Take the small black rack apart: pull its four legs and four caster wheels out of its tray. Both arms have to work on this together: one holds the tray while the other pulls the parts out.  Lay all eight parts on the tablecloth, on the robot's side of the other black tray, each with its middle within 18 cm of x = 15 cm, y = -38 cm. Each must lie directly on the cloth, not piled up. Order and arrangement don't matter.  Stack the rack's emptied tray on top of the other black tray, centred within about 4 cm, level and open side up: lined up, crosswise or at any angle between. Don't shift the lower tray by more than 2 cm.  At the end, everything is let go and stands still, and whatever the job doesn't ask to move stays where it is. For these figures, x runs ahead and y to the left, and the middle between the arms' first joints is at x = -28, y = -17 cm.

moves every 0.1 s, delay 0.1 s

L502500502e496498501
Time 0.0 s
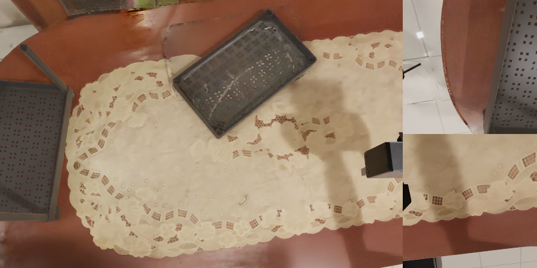C577 R591688273502600498600498502082e602674212 L380683292502600504600498502082e372667225

R499498502 L510499507500503500500e486494506
R499498502 L517500510499507500500e472488511
L520504507497508501500e461481514
L519510497493507502500e454476514
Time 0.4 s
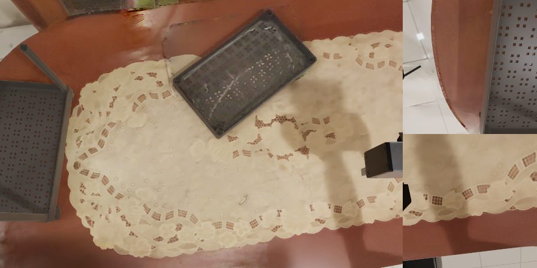C577 R591688273502600498600498502082e602674212 L385684294503600502600497495082e364664226

L514516486490505503500e452472513
L506520476487502503500e455471510
L499520471486500503500e461472507
L495517473488498504500e470477505
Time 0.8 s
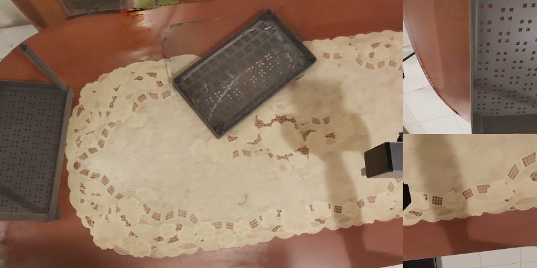C577 R591688273502600498600498502082e602674212 L390691287501599486599498490082e346654231

L495510482493498503500e482485503
L498504493e493494501
L501500500
L502500501
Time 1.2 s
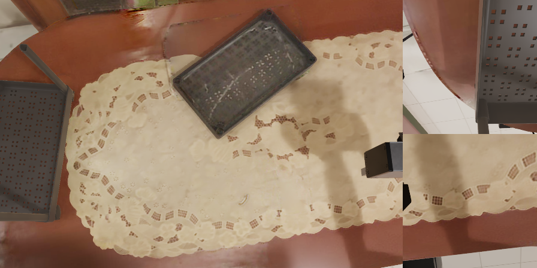C577 R591688273502600498600498502082e602674212 L389695281498597478600500491082e338648231

hold
hold
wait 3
L501506500501500500460
L502511501502500500460
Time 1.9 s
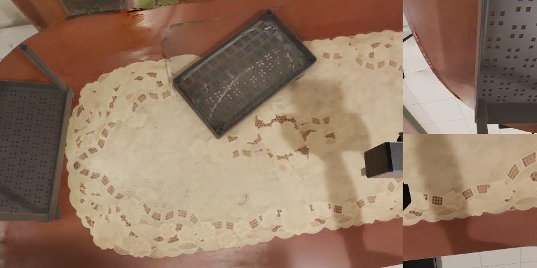C577 R591688273502600498600498502082e602674212 L389695282499598478600500492057e338648231

L502514500503499500477
L502514501503499500488
L501513500502500500500
L502513500502500500500
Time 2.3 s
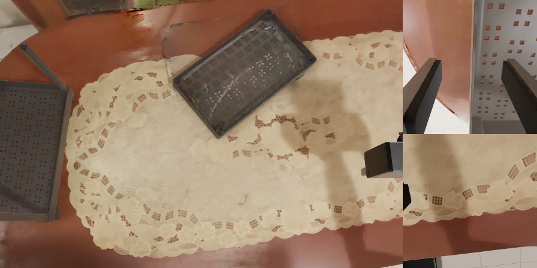C577 R591688273502600498600498502082e602674212 L390700282499598482600500493036e338650229

L502513500502500500500
L502512500502500499500
L501512501502500499500
L501511500502500500500
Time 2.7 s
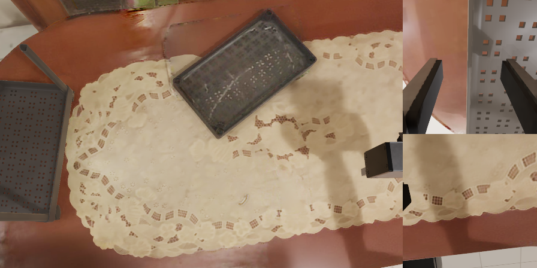C577 R591688273502600498600498502082e602674212 L391706283500599486600499493035e338652226

L501509500
L500505499501500500465
L500501500501500500465
L500500500500500500491
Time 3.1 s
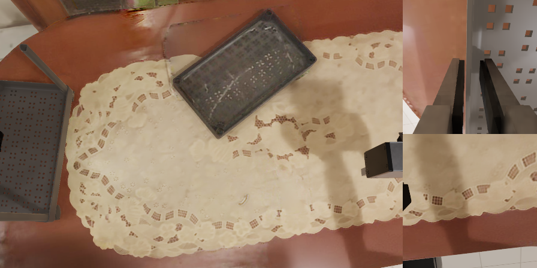C577 R591688273502600498600498502082e602674212 L391708283499599488600500493003e337653225

hold
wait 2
L500494500
L500488500
L501486500
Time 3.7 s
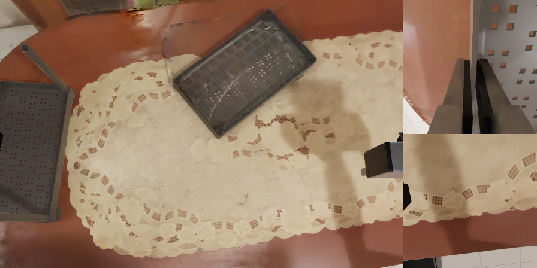C577 R591688273502600498600498502082e602674212 L391707282499599488600500493003e337653225

L500485501
L500485501
L500489501
L500495501
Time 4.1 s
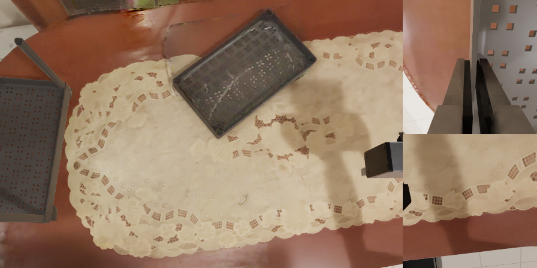C577 R591688273502600498600498502082e602674212 L392701282499599488600500493003e337651227

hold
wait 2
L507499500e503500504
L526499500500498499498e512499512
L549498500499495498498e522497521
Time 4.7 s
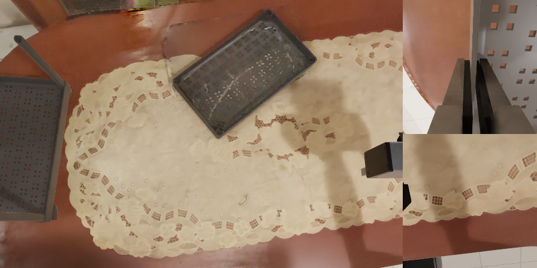C577 R591688273502600498600498502082e602674212 L394700283499599488600500494003e339651229

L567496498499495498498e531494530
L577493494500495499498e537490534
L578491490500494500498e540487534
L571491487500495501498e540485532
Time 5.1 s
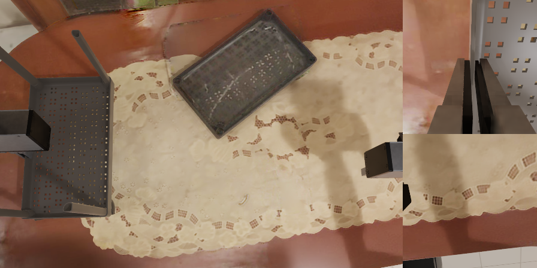C577 R591688273502600498600498502082e602674212 L422699281503599487600498504002e351648240

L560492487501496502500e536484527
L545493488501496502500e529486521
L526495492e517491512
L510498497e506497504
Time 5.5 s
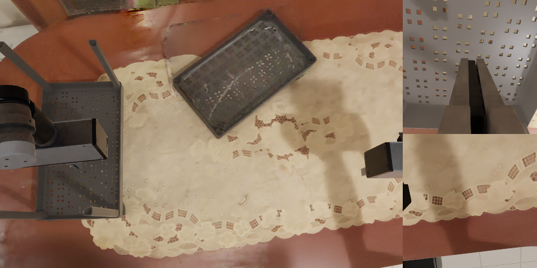C577 R591688273502600498600498502082e602674212 L446695276502599487599500511000e365642251

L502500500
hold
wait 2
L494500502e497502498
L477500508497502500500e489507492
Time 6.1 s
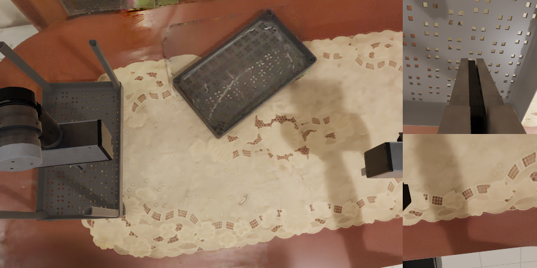C577 R591688273502600498600498502082e602674212 L446695276502599487599500511000e365642251

L458501512495504500500e482511486
L448502511494504500500e477513482
L450503508494504499500e479512482
L465502504495502499500e486508487
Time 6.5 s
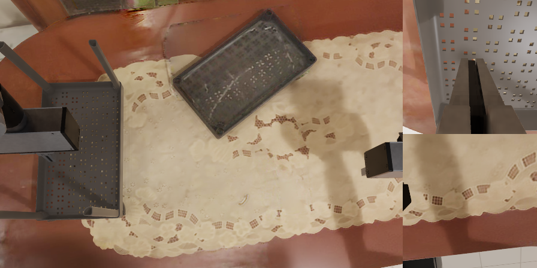C577 R591688273502600498600498502082e602674212 L426695280501598480600500503000e359646246

L486501501e495503495
hold
hold
hold
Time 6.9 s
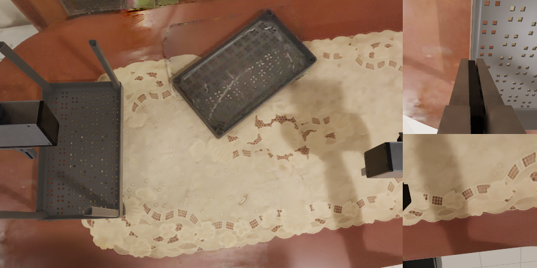C577 R591688273502600498600498502082e602674212 L422696281501597478600500504000e356647243

hold
L500503500503500500540
L501506500506500500540
L500508499507500500519
L500507498507501500500
L500510498504500501494e503513489
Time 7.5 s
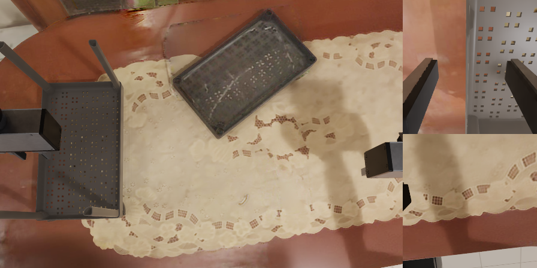C577 R591688273502600498600498502082e602674212 L423698281501599487600499503040e354650240

L500514499501500500494e507514489
L501515499
L500513499
L500513499
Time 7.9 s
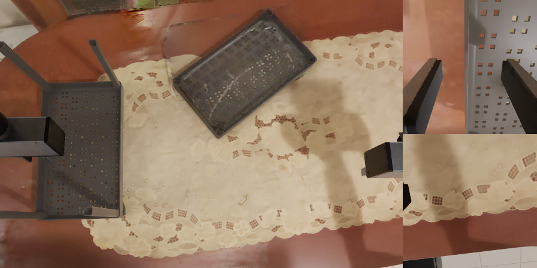C577 R591688273502600498600498502082e602674212 L423703280501599488600499503035e355654237

L500512499e506509493
L500510500e507509493
L501508499
L500504499499500500465
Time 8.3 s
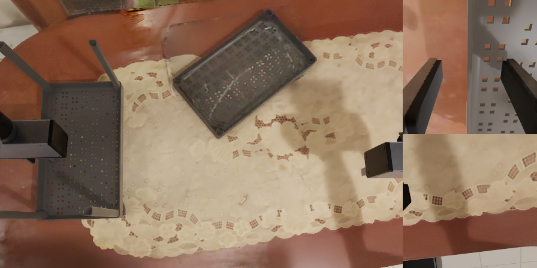C577 R591688273502600498600498502082e602674212 L422708280501599488600500503035e356656235

L500501500499500500465
L500500501500500500491
hold
hold
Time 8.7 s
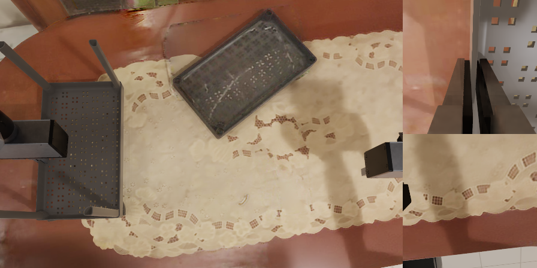C577 R591688273502600498600498502082e602674212 L422709280501599488600500503003e356656235

hold
L500494500
L500488500
L501485500
L501485501
L500486501e505500502
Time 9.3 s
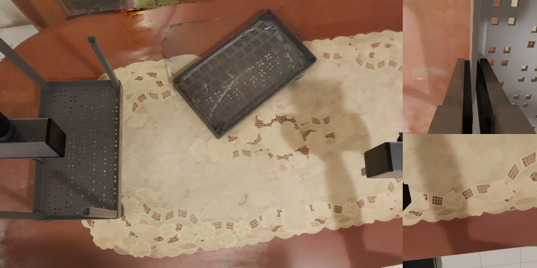C577 R591688273502600498600498502082e602674212 L422704280500599487600500502003e357656236

L500489501e505501501
L501495500
L500499500
hold
